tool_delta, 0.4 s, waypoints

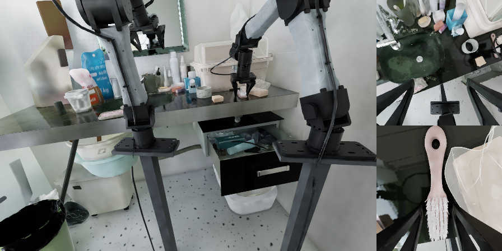R 240 214 780, 0 98 21, 100 0 -2, 54. L -151 -27 731, 10 89 45, 98 -1 -20, 98. Camera 539, -4 42 91, 100 10 0

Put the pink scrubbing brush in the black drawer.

R500500500500500500446 L500500500
